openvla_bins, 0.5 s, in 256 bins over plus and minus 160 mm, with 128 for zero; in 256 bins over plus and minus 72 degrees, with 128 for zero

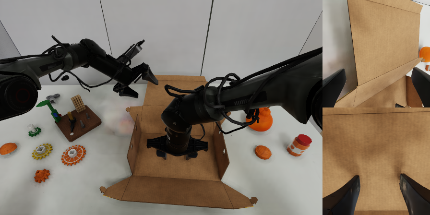R 46 144 528, 3 60 80, 100 4 -7, 59. L -60 -72 631, 69 38 62, 73 -39 -56, 99. Camera 491, -2 -73 -68

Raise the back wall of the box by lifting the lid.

136 144 132 124 130 126 153 147 139 143 128 128 128 255
